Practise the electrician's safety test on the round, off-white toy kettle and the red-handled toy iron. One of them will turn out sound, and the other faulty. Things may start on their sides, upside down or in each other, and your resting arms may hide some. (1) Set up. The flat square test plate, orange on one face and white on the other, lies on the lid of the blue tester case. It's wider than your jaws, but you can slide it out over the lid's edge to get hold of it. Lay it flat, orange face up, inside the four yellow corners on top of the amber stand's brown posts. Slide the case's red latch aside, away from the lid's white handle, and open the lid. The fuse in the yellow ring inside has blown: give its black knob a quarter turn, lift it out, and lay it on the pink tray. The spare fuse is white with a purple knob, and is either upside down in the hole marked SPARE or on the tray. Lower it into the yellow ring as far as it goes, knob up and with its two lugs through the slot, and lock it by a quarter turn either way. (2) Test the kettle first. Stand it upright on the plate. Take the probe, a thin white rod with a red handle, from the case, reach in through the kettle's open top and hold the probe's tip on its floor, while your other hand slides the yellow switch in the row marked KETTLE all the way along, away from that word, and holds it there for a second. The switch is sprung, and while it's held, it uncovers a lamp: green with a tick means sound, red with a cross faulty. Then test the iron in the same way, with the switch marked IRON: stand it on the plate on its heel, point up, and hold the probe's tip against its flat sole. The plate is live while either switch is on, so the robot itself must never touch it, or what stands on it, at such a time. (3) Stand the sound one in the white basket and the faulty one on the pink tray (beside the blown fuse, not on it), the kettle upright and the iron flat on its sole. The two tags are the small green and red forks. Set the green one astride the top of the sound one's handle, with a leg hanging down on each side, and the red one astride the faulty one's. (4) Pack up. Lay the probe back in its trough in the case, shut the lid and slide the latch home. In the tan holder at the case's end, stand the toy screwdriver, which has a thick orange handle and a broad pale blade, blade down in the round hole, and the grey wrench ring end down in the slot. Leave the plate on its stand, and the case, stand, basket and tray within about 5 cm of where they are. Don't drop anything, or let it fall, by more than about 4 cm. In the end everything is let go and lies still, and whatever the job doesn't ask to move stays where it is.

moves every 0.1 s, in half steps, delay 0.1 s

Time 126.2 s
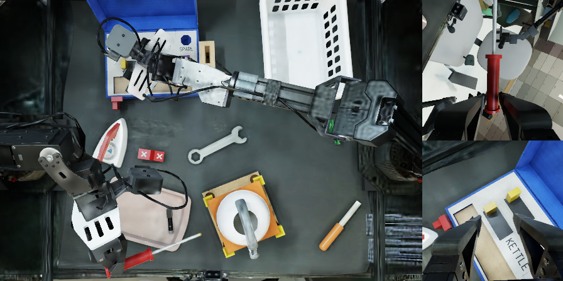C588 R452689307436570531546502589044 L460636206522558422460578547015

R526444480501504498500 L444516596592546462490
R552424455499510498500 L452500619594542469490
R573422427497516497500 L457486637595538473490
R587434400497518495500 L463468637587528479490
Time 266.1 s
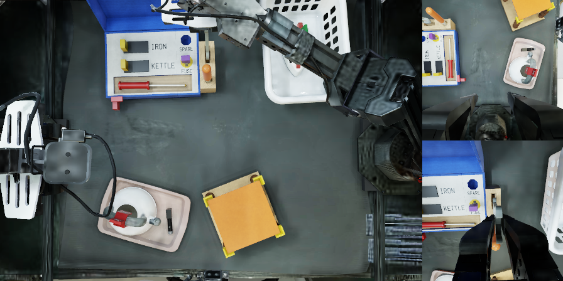C588 R497667317499599517600500503007 L445632249525597501500499600040

R497502495
R499502496
R499502496
hold
hold
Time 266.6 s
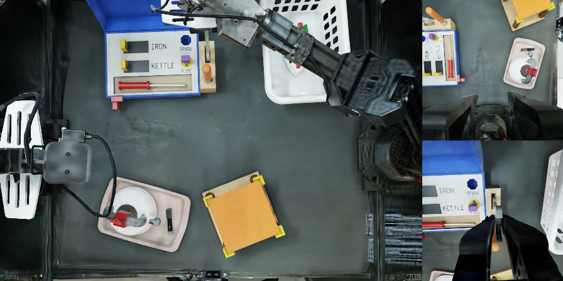C588 R497667317500599516600500503007 L445632249525597501500499600040

hold
hold
R498500499
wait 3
R498504499
R498506499
R498508499
R501508498
R501508496
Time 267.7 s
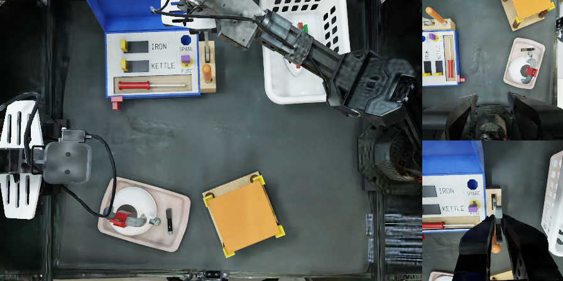C588 R497669317500599516600500504007 L445632249525597501500499600040

R501504498
hold
R501494498
R499494498
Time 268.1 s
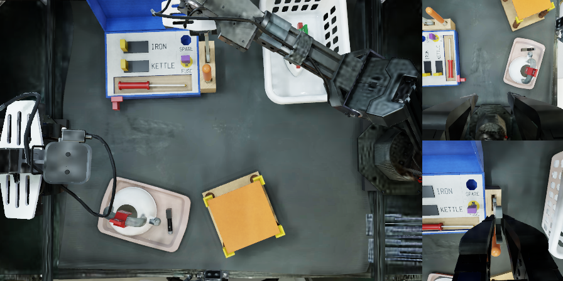C588 R497671317500599516600499504007 L445632249525597501500499600040

R501492498
R500494500
R499496498
R499498496
hold
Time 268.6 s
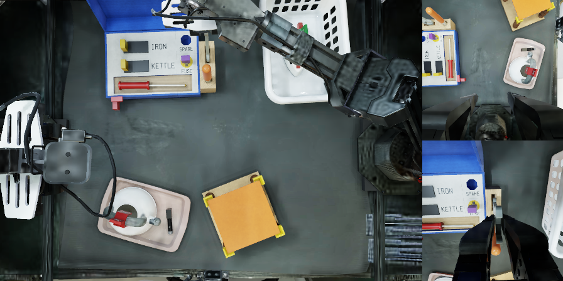C588 R497670317500599516600500504007 L445632249525597501500499600040

hold
hold
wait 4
R498518499
R498534499
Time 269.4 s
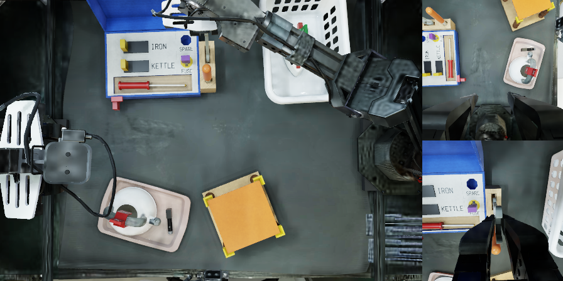C588 R497670317500599516600500504007 L445632249525597501500499600040

R499542498
R501542498
R499540498
R501534498
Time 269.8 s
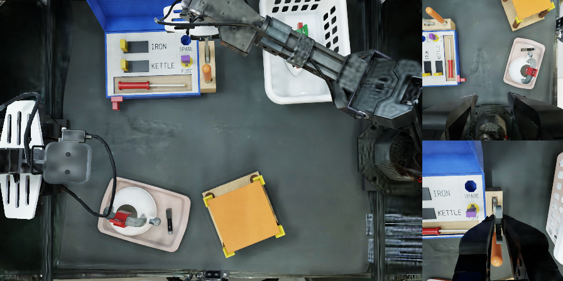C588 R497677317499599517600500503007 L445632249525597501500499600040

R501518498
R501508498
hold
hold
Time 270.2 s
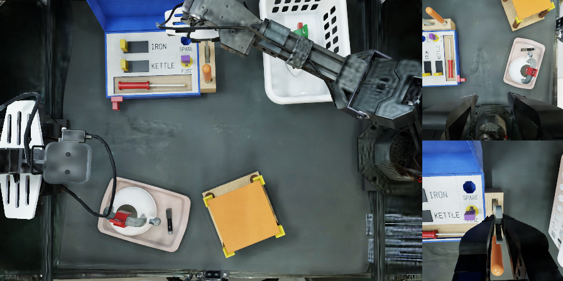C588 R497680317500599517600500503007 L445632249525597501500499600040

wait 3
R501500498500500500524
R501500498500498500524
R500502500500498500518
hold
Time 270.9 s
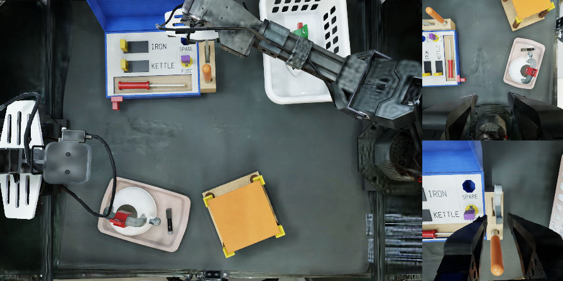C588 R497680316500599516600500504029 L445632249525597501500499600040

hold
hold
hold
R501470496
R502442492
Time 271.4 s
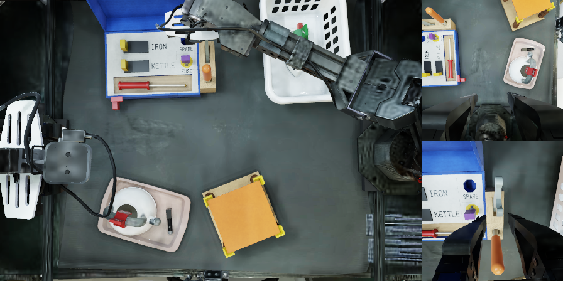C588 R497680316500599516600500504030 L445632249525597501500499600040

R499424489
R498418487
R504412466501488502500 L522498525502482501500
R510414444499478502500 L546494550502462501500
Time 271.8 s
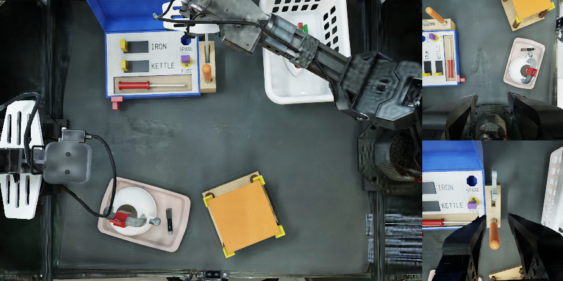C588 R498667314499599517600500505030 L445632249525597501499499600040

R517406418499462502500 L568492590502440499500
R526398401501452504500 L577490617503428497500
R541408393501446502500 L572492635504426495500
R550418391499444502500 L564496641504426495500
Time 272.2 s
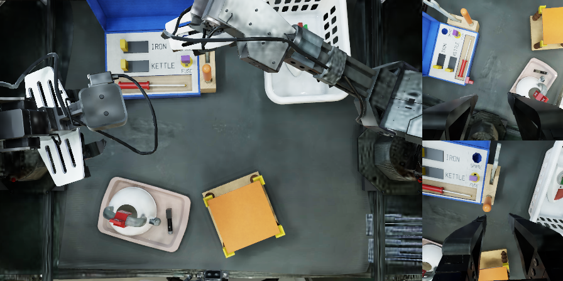C588 R502650301493598516596502528030 L456632264522597510465499594040

R560432390500442500500 L552500646505428495500
R568442393500440500500 L541504649505430495500
R578454395502438501500 L528508651505432495500
R584462395502438501500 L516512654505432495500
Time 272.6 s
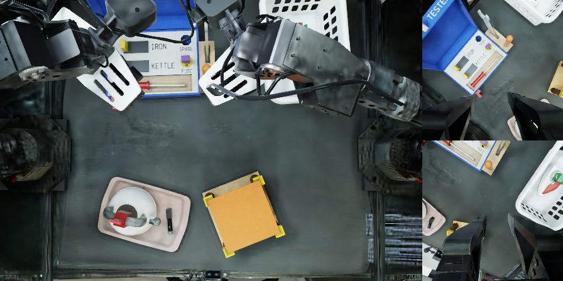C588 R514635282486598513579503562030 L466634289517596520428498570040

R592478402502436501500 L502516652507436496500
R598488405502436499500 L492520652507438496500
R606502414502436499500 L481524648508440494500
R609512417502434499500 L472528648508440494500
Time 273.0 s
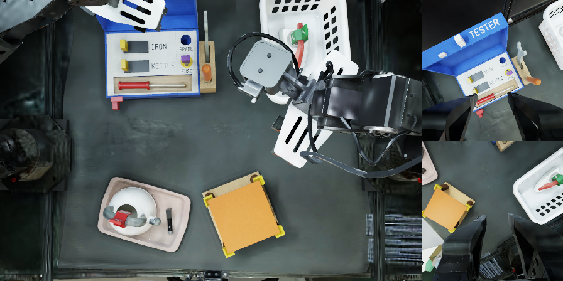C588 R532628265479597509547503588030 L467639315508596527407498536040

R604526428502438499500 L467536636510446494500
R599534439502442499500 L463540624509450496500
R573536454502454499500 L471538587507466498500
R551536469501466496500 L477536560505478497500
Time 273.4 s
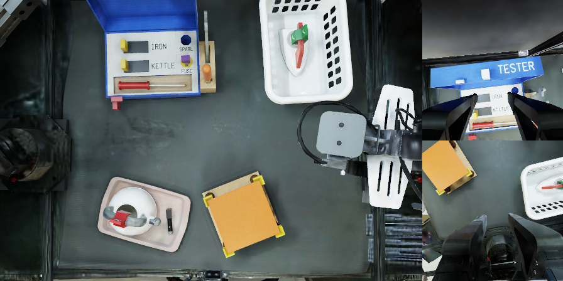C588 R555628252472596502508500600030 L462649339499595531400498503040

R520532481500482494500 L487514530505488497500
R499526489500492492500 L490504514504494501500
R485520494498496491500 L491494504
R485520496499498489500 L491492502
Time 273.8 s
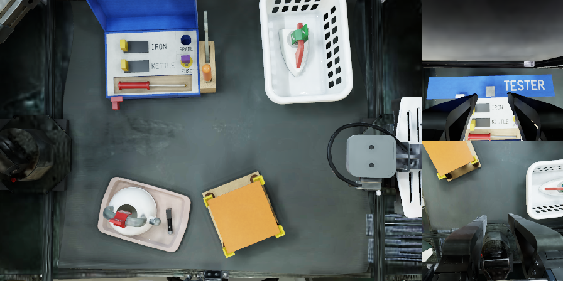C588 R559630250471596500500500600030 L461653343498595532400499498040

R485520496498500491500 L494490500
R485518496498500491500 L494490500
R486516498500500494500 L494490500
R492508500 L494492498
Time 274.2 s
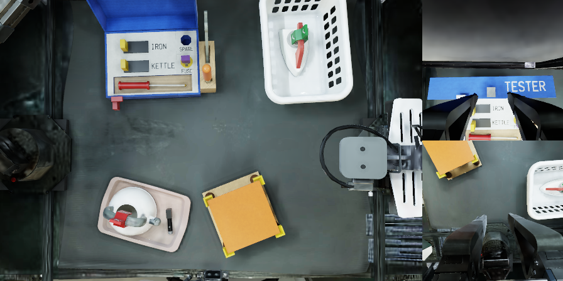C588 R558632250474597500499500600030 L461653343498594533400498498040

R496504499 L496492499
L498492499
L498492499
L500494500
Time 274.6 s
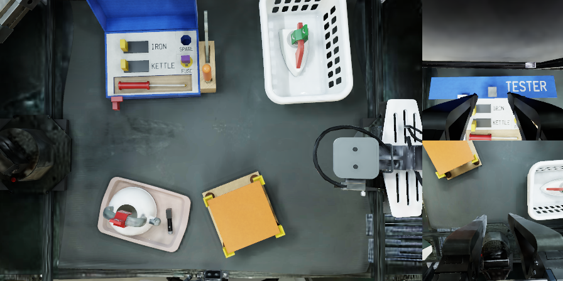C588 R557632250474597500499500600030 L460652343498594533400498498040

hold
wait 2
L498510501501500498500
L498522501
L498538501
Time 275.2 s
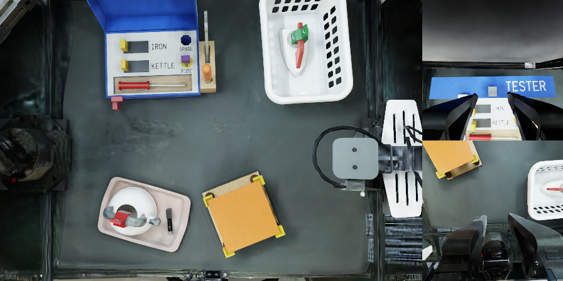C588 R557632250475597500499500600030 L460653343499594534400499498040

L498546501
L498544499
L498536501
L498524501
